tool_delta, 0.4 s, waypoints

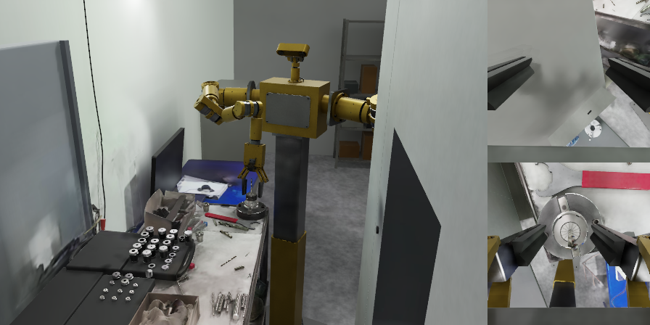R 36 772 1707, -6 99 -13, -92 0 39, 62. L 614 442 1648, -38 64 -66, -57 40 72, 91. Camera 865, 0 34 94, 100 0 0

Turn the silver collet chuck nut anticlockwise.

R500502504500500500448 L500500500500500500500
